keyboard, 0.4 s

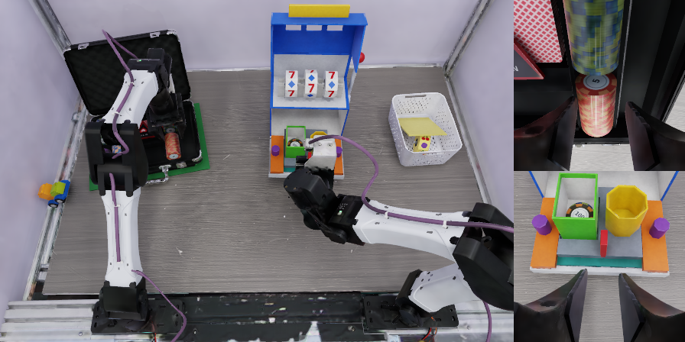R 106 823 468, 3 35 94, 100 0 -3, 30. L -259 918 640, -3 99 16, 98 -1 20, 47. Camera 970, -2 87 49, 100 2 0

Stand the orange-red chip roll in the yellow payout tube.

L> f10 s2 x1
